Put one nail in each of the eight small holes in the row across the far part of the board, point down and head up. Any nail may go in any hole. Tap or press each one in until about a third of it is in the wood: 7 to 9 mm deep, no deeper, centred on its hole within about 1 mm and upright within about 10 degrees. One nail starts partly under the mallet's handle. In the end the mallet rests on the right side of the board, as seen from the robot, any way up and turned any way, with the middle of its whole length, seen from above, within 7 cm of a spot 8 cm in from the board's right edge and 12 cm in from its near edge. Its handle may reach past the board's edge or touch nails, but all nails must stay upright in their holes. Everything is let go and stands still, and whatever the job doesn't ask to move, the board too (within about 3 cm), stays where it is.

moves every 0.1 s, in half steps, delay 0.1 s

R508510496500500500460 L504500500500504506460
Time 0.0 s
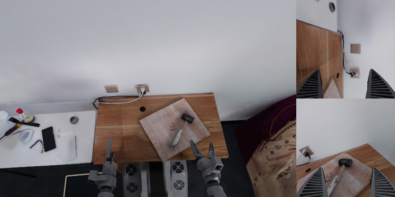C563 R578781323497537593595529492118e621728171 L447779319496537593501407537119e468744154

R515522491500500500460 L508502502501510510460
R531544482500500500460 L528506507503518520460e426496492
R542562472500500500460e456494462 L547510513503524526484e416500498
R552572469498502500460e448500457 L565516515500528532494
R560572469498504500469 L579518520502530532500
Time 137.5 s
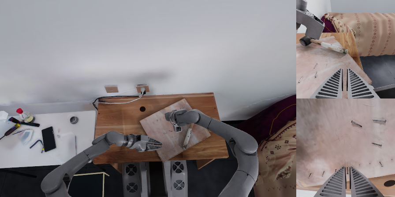C563 R535817382488589543403499474010e610730296 L523805323584554502501501400010e396723265

R500494504
R500494504
R498496502
hold
hold
hold
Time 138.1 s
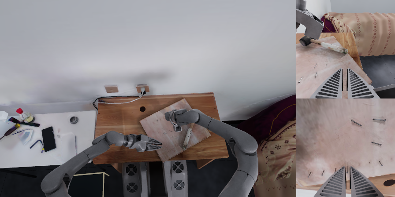C563 R535817382488589543403499474010e610730297 L523805323584554502501501400010e396723265

hold
hold
hold
R500500500500500500489
R500500500498500500489
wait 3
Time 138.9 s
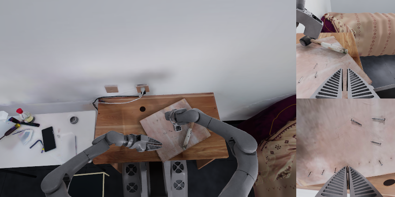C563 R535817382488590543403499474003e609730297 L523805323584554502501501400010e396723265

hold
R500504498
R500508496
R500510496
R500512494
R500514492
R500516492
R500516492
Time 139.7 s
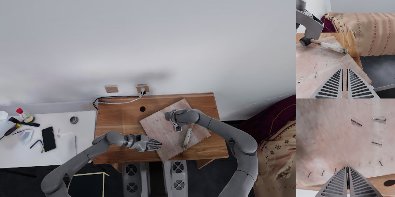C563 R535817382488589543403499474003e609731297 L523805323584554502501501400010e396723265

R500514492
R502506498
R500500502
hold
hold
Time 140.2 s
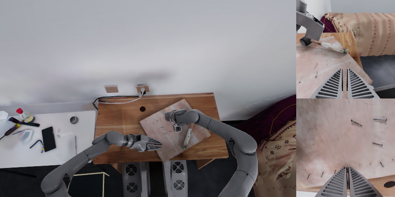C563 R535818382487590543403499474003e609731296 L523805323584554502501501400010e396723265

hold
hold
R500500500500500500514
R500498500500500500509
R500492500500500500507
R500488500
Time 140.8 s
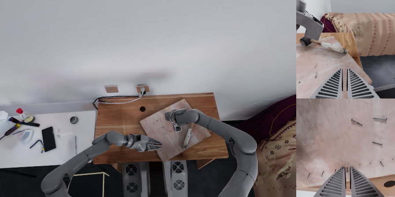C563 R535818382487590543403499474011e609731297 L523805323584554502501501400010e396723265

R500490502
R500494500
hold
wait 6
L499502514
R500498500 L501502526
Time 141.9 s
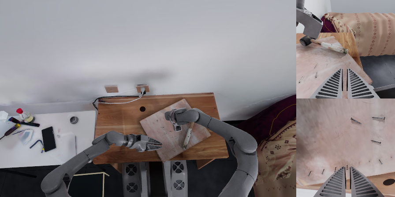C563 R535816382488590543403499474011e609730297 L523806324584554502501501400010e397723265

R502486500 L503504550
R502474502 L506508568502500498500
R502478502 L507504552
R512472503 L509504549
R524460503 L507510562502502498500
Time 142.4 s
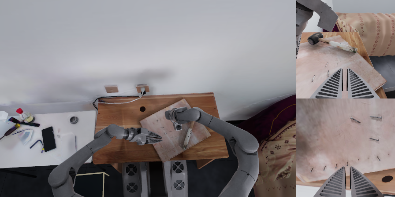C563 R536812382487590542403499474011e610728297 L523808335584554502502501400010e402727272

R530450508 L508512573
R520468505 L510506545
R536480506 L512508541502502498500e533522526
R552484505 L508516546e540524530
R556482507 L512518545
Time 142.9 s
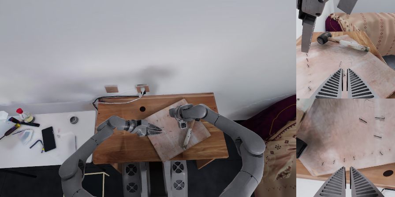C563 R543805383487590542403499474011e614724296 L524810349585553502502502400010e410730280

R536488506 L511510529500502498500
R530496506 L509508522
R528500505 L507514520
R528500505 L507512518
R524500505 L507510516
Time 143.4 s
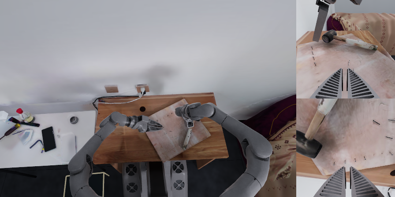C563 R551803384487590542403499474011e619722293 L525814357585552502501501400010e417733285

R522500505e507508490 L505508512
R514500505e504510494 L504504506
R514512497 L504506504
R514508499 L504508502
R514504501 L504510502
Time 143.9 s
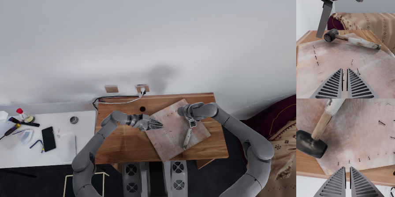C563 R555803384487590543403499474011e620723291 L526816359585552502501501400010e421734288

R512504503 L504510502
R512506503 L504510500500502498500
R510504503 L504508500
R506504500 L504504498
R504502500 L502502496
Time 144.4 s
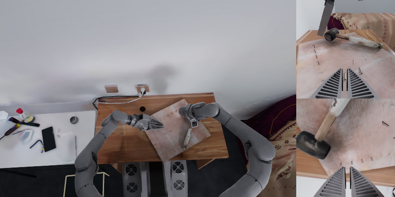C563 R557803384487590543403499474011e621723290 L526817360586551502501501400010e423735289

L500502496
L500502496
L500502496
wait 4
L500506500
L502512500
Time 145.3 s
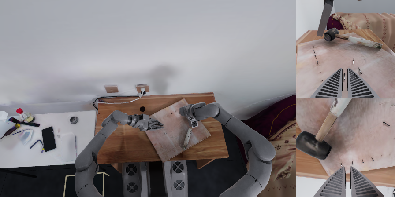C563 R557804384488590543403499474011e621723290 L526818360586551501501501400010e423735289

L502514500
L502510500
L502508500
L502506500
L502504500
